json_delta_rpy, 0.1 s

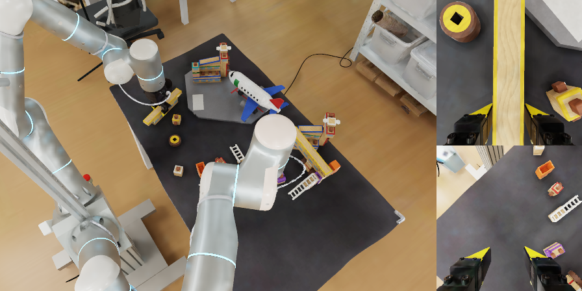R 534 -334 217, 0 0 -100, 70 71 0, 46. L 467 264 29, 2 0 -100, 33 -94 0, 41. Camera 181 -611 1260, 28 41 -87, 83 -56 0

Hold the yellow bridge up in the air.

{"right": {"grip": 0.55}, "left": {"position": {"x": -2.9, "y": -1.6, "z": -2.7}, "rotation": {"roll": 0.0, "pitch": -0.2, "yaw": 0.1}, "grip": 0.49}}
